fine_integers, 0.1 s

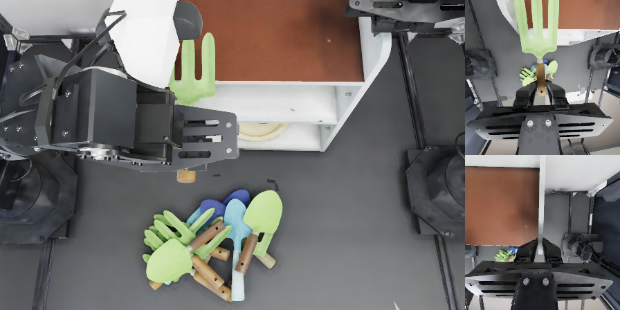R 142 -191 399, 34 -1 -94, -4 -100 0, 11. L -24 68 384, 20 -10 -97, -2 -99 10, 20. Camera -160 3 791, 31 2 -95, -1 -100 -2
14248,-19114,39861,30896,-554,5470,1111,-2383,6776,38384,30219,-203,3069,1987

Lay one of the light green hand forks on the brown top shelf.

14250,-19111,39862,30881,-562,5446,0,527,6429,37967,30558,-69,3246,0
